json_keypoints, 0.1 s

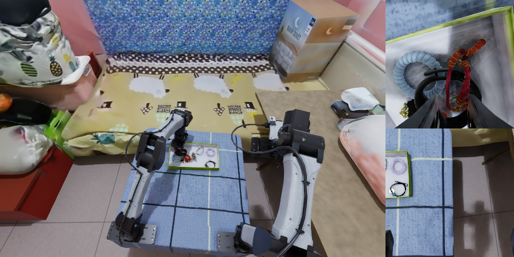R 273 -277 328, 49 -1 -87, 0 -100 1, 98. L 421 82 44, -13 3 -99, 97 -21 -13, 27. Camera -93 -17 869, 63 3 -78, 8 -100 2
{"right": {"points": [213.9, -276.4, 432.0, 273.1, -218.0, 327.2, 273.3, -336.2, 328.1]}, "left": {"points": [436.4, 77.9, 163.2, 444.0, 76.6, 41.2, 398.3, 86.4, 47.3]}}

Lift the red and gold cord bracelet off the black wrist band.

{"right": {"points": [213.8, -276.4, 432.2, 273.1, -218.0, 327.5, 273.3, -336.2, 328.4]}, "left": {"points": [434.1, 80.1, 153.7, 443.3, 78.9, 31.7, 397.4, 89.0, 37.3]}}
